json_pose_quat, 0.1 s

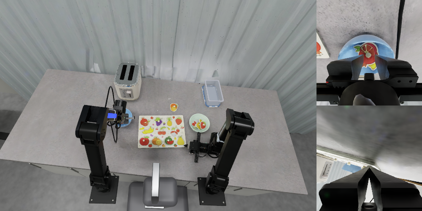R 234 -165 18, 28 79 -54, -95 14 -29, 0. L 378 239 54, 37 12 -92, -11 99 9, 25. Camera -104 19 1037, 52 -1 -86, 2 -100 2
{"right": {"position": [0.234, -0.165, 0.018], "rotation": [0.433, -0.624, 0.617, 0.206], "gripper": 0.000}, "left": {"position": [0.378, 0.239, 0.054], "rotation": [0.190, -0.044, 0.979, 0.053], "gripper": 0.025}}

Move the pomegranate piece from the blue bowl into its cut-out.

{"right": {"position": [0.233, -0.173, 0.006], "rotation": [0.402, -0.635, 0.632, 0.186]}, "left": {"position": [0.384, 0.238, 0.049], "rotation": [0.211, -0.011, 0.975, 0.064], "gripper": 0.024}}
